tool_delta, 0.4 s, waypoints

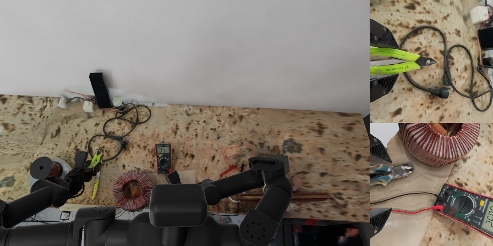R -44 1204 246, -31 90 32, 83 10 54, 73. L -458 1191 387, 5 78 63, 98 8 -17, 43. Camera 1282, 0 89 47, 100 -1 0

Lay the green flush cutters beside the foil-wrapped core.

R463469509498500480501 L451441525501497483457
